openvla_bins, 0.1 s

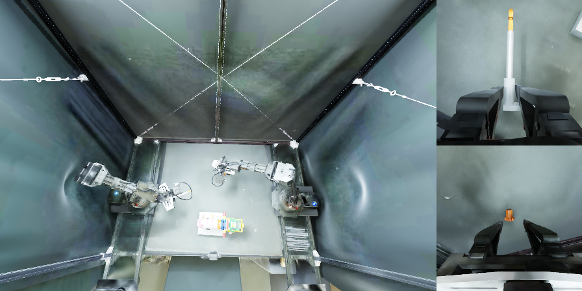R 33 170 1229, -6 42 91, -92 -38 11, 47. L -274 321 1125, 28 28 92, 41 83 -38, 15. Camera 1252, 3 -43 -90

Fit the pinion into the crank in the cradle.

128 128 128 128 128 128 184 129 137 121 128 134 140 0
